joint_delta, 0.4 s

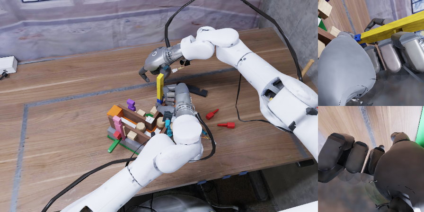R joints 5 -19 -53 -39 -45 44 26, 673 -24 116, 0 7 -100, -76 -65 -4, 25, tips -31 -140 247, -30 -176 249, -8 -135 151, 11 -139 143, 32 -146 135. L joints 30 16 61 -112 122 -24 -67, 545 -30 168, 63 60 -50, 71 -70 7, 25, tips -21 150 239, -20 181 239, 0 141 147, 18 144 139, 35 150 128. Camera 48 86 883, 55 -12 -83, -21 -98 0

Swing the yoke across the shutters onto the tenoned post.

R500500500500500500500499i500500500m500500500 L497495496491495490488517t498494502i498507502r500500500
